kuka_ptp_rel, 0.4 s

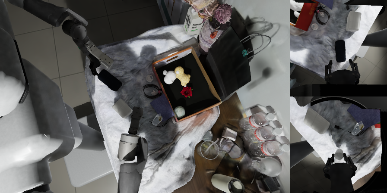R joints 45 58 -80 -128 84 68 -29, 250 -133 90, 10 17 -98, 86 -52 0, 39. L joints -75 91 108 -136 -52 49 -14, 233 235 120, 14 -27 -95, -87 -50 1, 72. Camera 267 -220 969, 11 27 -96, 92 -39 0

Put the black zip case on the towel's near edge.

R: PTP_REL {A1 5.84, A2 1.05, A3 -8.67, A4 0.69, A5 -2.58, A6 -4.38, A7 3.20}
R: GRIP(0.0)
L: GRIP(72.4)
